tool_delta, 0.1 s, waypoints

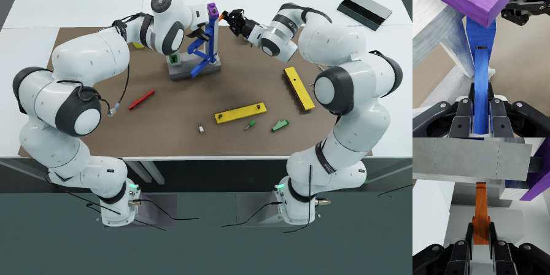R 84 755 915, -78 -1 63, -4 -100 -6, 20. L -12 773 805, 36 82 44, 77 1 -63, 17. Camera 1034, 0 92 40, 100 0 0

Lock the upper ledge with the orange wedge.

R505500496501500501480 L498500502500501499483
